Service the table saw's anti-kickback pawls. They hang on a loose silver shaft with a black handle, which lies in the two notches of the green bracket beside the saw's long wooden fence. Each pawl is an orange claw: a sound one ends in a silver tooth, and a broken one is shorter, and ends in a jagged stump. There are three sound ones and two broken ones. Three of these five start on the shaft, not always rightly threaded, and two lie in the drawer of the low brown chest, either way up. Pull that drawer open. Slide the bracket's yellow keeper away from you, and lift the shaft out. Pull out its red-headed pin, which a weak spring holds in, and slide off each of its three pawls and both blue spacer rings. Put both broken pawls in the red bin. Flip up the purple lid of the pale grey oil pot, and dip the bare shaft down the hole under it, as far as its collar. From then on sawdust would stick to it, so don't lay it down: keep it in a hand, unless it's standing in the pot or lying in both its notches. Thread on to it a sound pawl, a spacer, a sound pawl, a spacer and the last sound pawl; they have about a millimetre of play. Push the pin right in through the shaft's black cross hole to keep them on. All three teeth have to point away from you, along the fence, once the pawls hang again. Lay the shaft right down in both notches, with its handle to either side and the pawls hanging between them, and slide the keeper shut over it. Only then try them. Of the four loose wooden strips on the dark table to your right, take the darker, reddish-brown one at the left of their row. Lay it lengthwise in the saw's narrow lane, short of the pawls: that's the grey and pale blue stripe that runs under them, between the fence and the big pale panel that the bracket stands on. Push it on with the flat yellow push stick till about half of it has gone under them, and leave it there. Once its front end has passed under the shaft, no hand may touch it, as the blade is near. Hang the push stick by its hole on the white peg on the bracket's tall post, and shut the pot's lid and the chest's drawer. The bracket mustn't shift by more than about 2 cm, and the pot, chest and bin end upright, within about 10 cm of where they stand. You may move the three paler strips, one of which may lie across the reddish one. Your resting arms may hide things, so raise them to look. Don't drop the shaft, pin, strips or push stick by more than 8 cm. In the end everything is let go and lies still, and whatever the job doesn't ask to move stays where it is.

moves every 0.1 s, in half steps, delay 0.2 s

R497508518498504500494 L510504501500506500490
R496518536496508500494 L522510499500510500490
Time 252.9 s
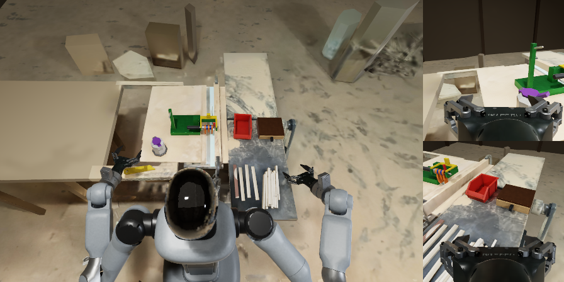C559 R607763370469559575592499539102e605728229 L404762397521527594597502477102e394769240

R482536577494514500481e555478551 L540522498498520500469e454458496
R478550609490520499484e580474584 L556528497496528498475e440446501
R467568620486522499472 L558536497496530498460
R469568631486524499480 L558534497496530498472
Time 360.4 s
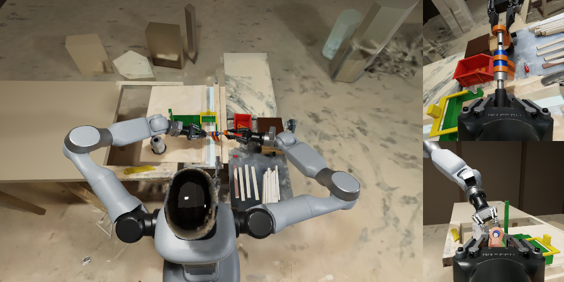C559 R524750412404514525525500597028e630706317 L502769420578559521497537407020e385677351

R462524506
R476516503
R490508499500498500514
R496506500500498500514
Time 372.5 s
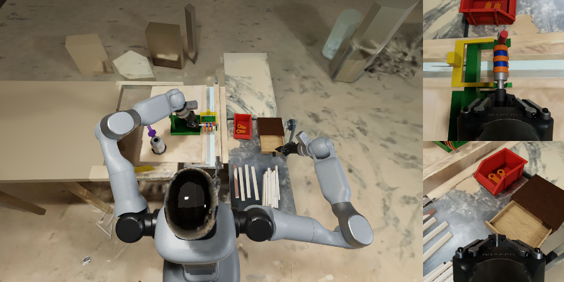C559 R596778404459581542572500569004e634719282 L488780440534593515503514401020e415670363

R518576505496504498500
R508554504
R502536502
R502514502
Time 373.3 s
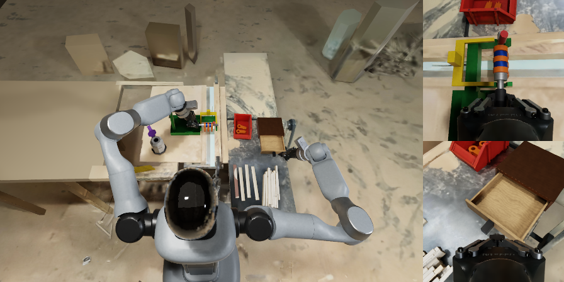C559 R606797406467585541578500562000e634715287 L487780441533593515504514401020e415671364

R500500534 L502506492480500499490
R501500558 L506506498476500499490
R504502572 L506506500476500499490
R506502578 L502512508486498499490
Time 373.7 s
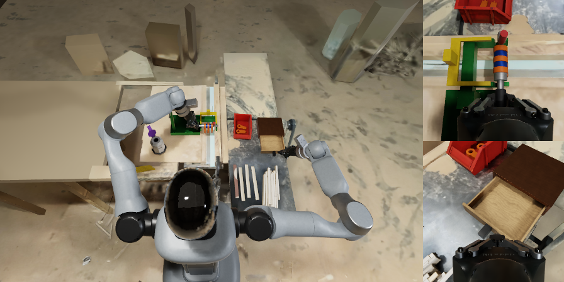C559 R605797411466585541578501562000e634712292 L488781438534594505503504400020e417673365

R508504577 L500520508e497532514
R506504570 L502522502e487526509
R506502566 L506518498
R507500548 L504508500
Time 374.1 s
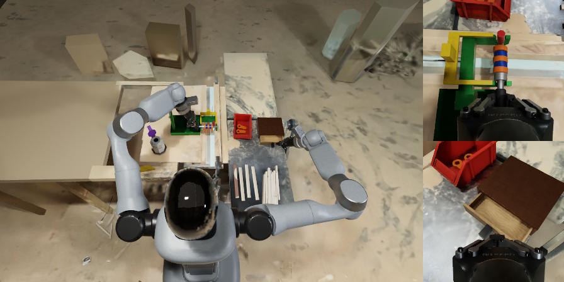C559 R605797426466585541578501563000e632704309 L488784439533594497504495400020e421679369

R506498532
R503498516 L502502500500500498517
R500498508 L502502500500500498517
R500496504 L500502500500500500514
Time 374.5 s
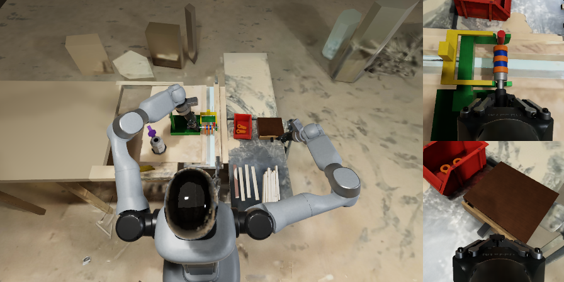C559 R606798434467585541578500562000e630702318 L488785439534594497504495400020e420681370

R500496504e498490504
R500496504e498490504
hold
hold
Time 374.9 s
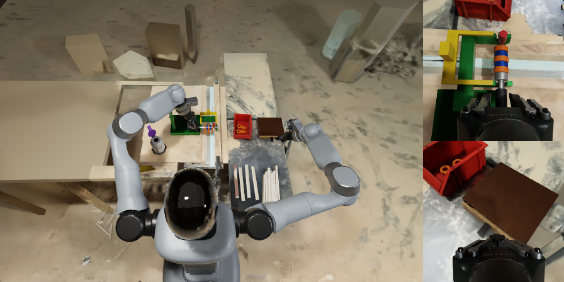C559 R606798434467585541578501562000e629701319 L488785439534594497504495400035e420681370

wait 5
R500500504 L496484500
R500500506 L490468499
R500500504 L478438505
R500498502 L470420506
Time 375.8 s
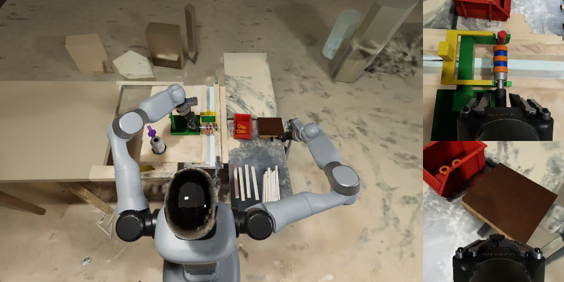C559 R606797434467585541578500562000e629700319 L488784439534594497504495400035e420680369

R498478494 L479426523510500501500
R499458486 L490442534518500501500
R492444472500494500500 L515466549532500502500e477482485
R484442461502488498500 L532480566546500500500e477488487
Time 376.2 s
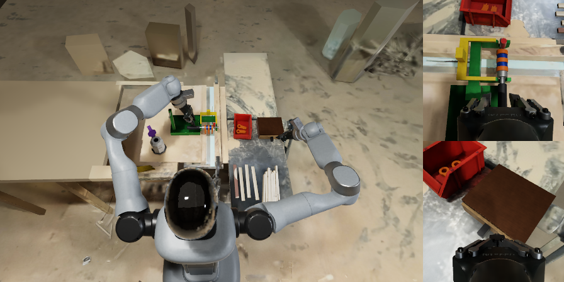C559 R606795434468585541578500562000e629700318 L484771442534594501504499400035e417674366

R467464452504470494500 L545490561546502500500
R451488445507456490500e506492472 L543496554544502502500
R435504434509440486500e503492478 L550504541530502502500
R426508424509430482500 L559512525518502501500
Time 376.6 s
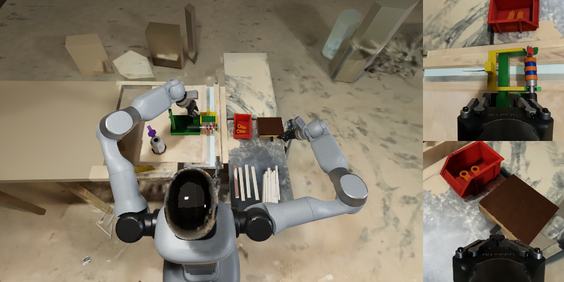C559 R602785427465585539568495573000e631700311 L489767456533589531505531405035e415671364

R420510422509426480500 L555516515510502501500
R418508421509426482500 L550516507
R422508422507426482500 L528508492
R424508422507426480500 L515502479
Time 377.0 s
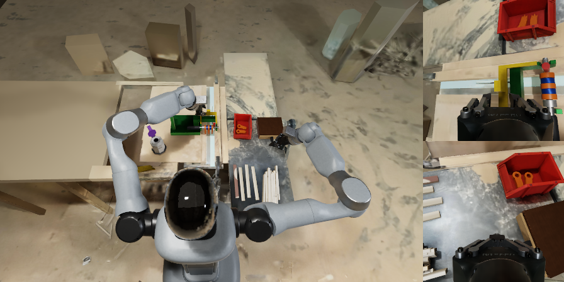C559 R588786413460588526523482596000e632698308 L500770461533585541503542409035e419673366

R424508422507424478500 L504500470
R424508422507424478500 L504498464
R426508422507424476514e493488518 L504500462
R426508422509426476507e491486524 L504500464
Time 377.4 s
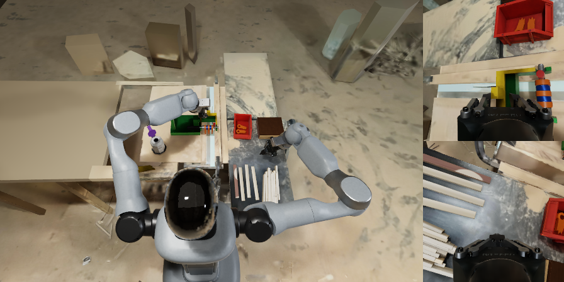C559 R573788398464593511468476592000e631696309 L503771458532585542504543410035e419673366

R422506424509426476508 L505500474
R424506424509426474500 L505500484
R426506426509426474512 L502496494
R428506426509426474510 L500494498e510486495
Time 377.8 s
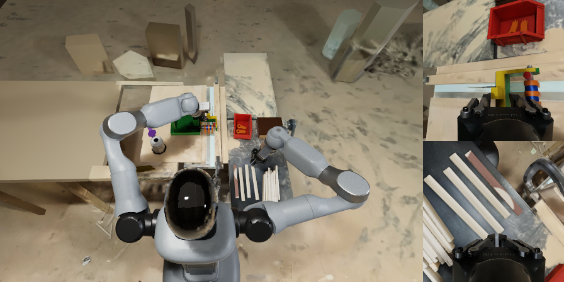C559 R559789384478598502423481560008e629691314 L503771453532585542503543410035e417671365

R438506433509436478513e469468554 L492482504e507480490
R445506439509444480508e467474552 L483470509
R460504454507458484509 L472454508
R472504462503470488505 L464444504
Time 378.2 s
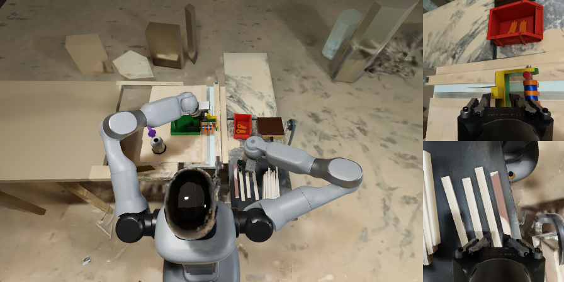C559 R547790371494600503402493517021e623683324 L502769453533585541503542409035e417669363

R487502481502484494500 L472454500
R493502490502492496500 L484472497
R498502496 L492490496
L496494500
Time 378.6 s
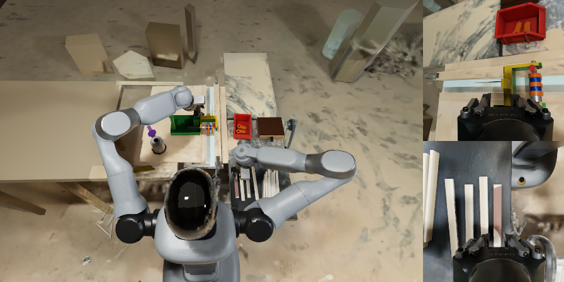C559 R542791365500600505400500499027e618680331 L497760454533585541504543410035e414665360

hold
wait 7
R498514500 L485494487498504502500
R498530498 L471490476498508506500
R496546494 L441480451495518514487
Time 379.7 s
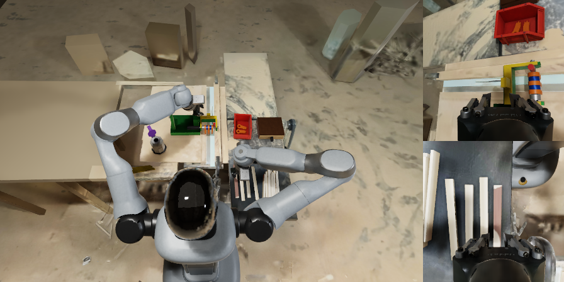C559 R542791365501600506400501498027e618680332 L496759453533585541503542409035e413664359

R498556492 L420474426493528522487
R500544494 L398466416493534524479
R502530496 L395468410491536526486
R502514500 L378474423490538528486
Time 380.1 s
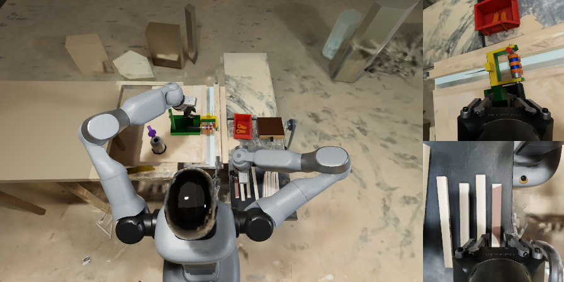C559 R541799365500600507400501497027e616682336 L485755444529589534487539409025e408658352

R502506498 L373476439490542530493
L361486470488540529491
L358492496490540530495
R500500500498500500472 L359496520492536528500
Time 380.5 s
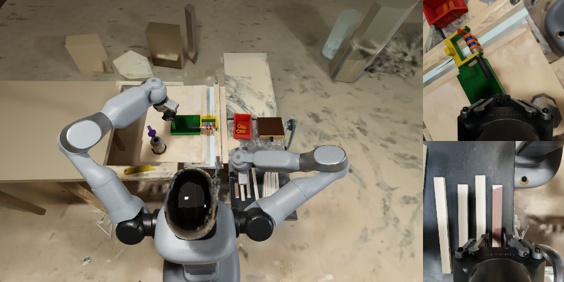C559 R541802364501600506400501497027e616684337 L457749427516597518450524417002e399652340

R500500502500500500472 L368502527491534526500
R500500502500500500482 L392514528493528520500
R500500500500500500483 L411522525495520516500
R500500500500500500483 L439540513497512510500
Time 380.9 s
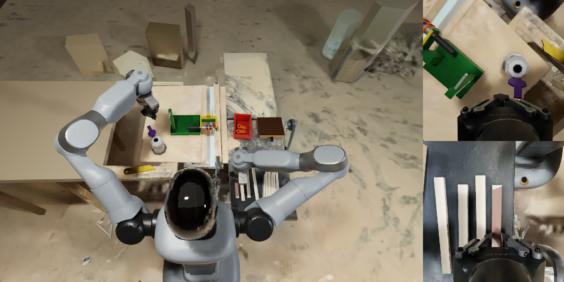C559 R541802364501600505400501498017e616684337 L429749430500600510425507434000e396654341

R500500500500500500483 L460556506
L480552499
L490536497
L498516500
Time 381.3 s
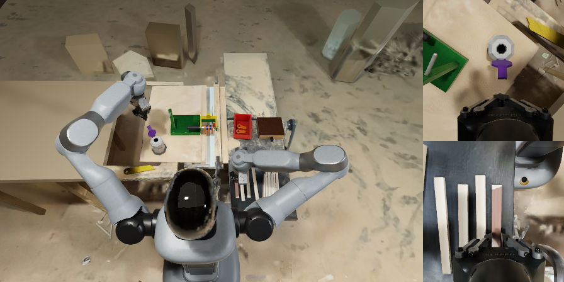C559 R541802364501600505400501498017e616684337 L417757432495599509420501439000e394657343

L500508500
L502504500
L502504500
L502504500
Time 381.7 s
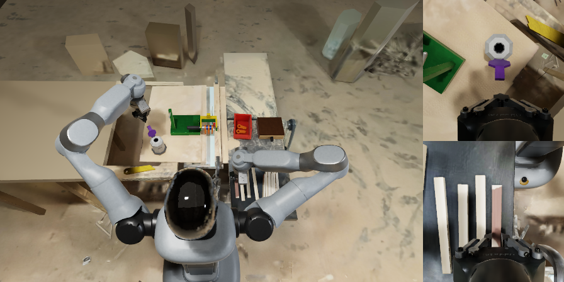C559 R541802364501600505400501498017e616684337 L416760432495600508420501440000e393659344

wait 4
R500482504 L511506489
R500464508 L521510477
R493426526 L530502462
R486400539 L535492454
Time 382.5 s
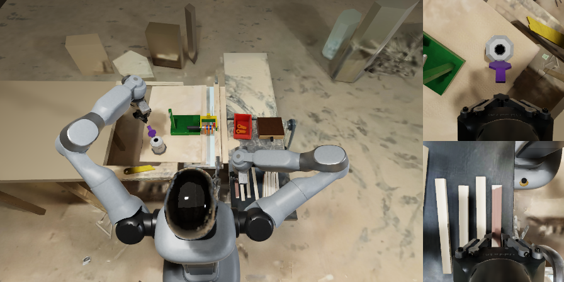C559 R541801364501600504400501497017e616682337 L417761431495600508421501439000e393658343

R473406559 L539490448
R462428564 L541494446
R469456550 L541508446
R476472537 L543520444
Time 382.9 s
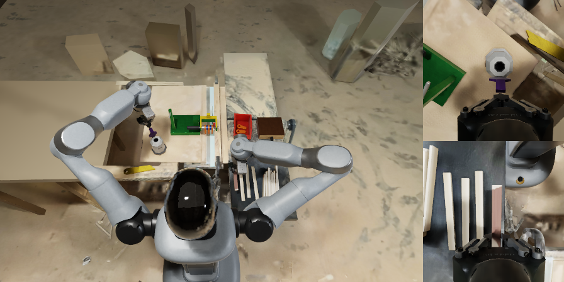C559 R538786369500600504400500498017e614676334 L423760424495599509421501439000e392655339

R479484527 L533540454
R476486529 L522552467
R455480552 L509558482
R432474574 L502556492
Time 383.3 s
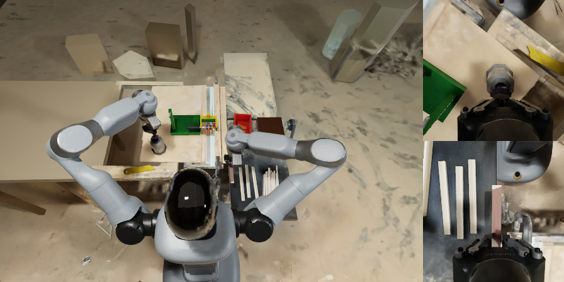C559 R532779378501600505400501498017e606670340 L431765414495599509420502439000e392653337

R411478595 L498536498
R402486603 L498520498
R411500589 L500504502
R426510576e429526558
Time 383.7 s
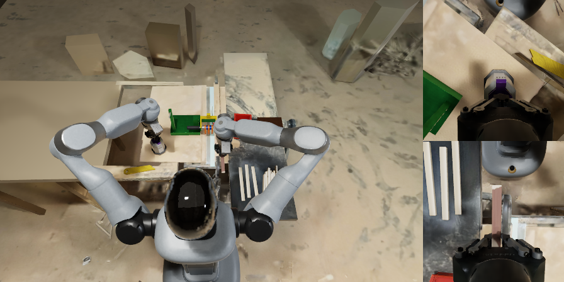C559 R521776389501600505400501497017e595667349 L431774412495600508420501440000e392656339

R449542551e451540549 L500476500498502500500
R464566538 L498454500
R481578519 L494452498506510502500
R489576513 L487468489510520505500
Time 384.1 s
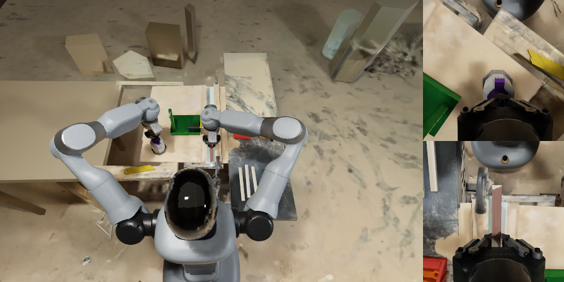C559 R505781406501600506400501497017e579672362 L431773412495600507420500440000e391656339

R496556506 L474490469513538511500
R496536502e501534514 L462500458519552515500
R498514504e508524506 L461508442519562515514
R498504500 L459510436517568515505e395556398
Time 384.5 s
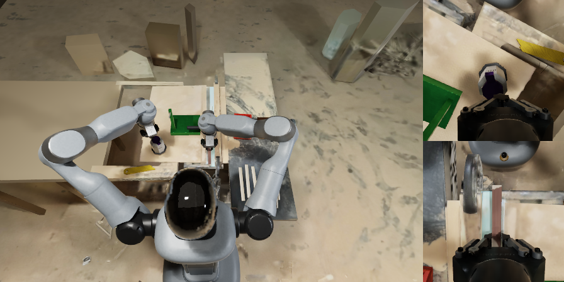C559 R503794408501600505400501497017e575679368 L425767410491598518409500458000e385654329

R500496504 L461518436511570515505e391582398
R500498504 L467522440507572512500
L469528444499572510509
L473534448492570508509e528438429
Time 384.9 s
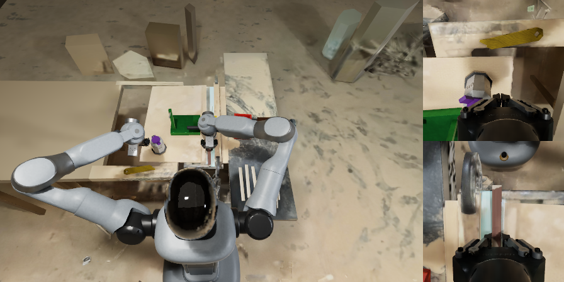C559 R503795408501600505400501497017e575682369 L415769400493594535401490506003e368663311

L459538452481572513517e564396467
L455548447473576515513e548432497
Re510512501 L451552447469580516519e545448524
Re510512501 L451554449467582518513e553448549
